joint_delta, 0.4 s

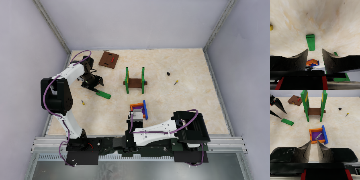R joints 94 106 65 -60 74 101, 137 0 116, 96 1 -29, 0 -100 -2, 22. L joints -4 109 79 -56 1 -70, 353 245 57, 6 -3 -100, 91 -40 7, 54. Camera -108 -19 862, 48 3 -88, 0 -100 -3

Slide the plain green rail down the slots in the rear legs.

R500500500500500500501 L502518490488484503501
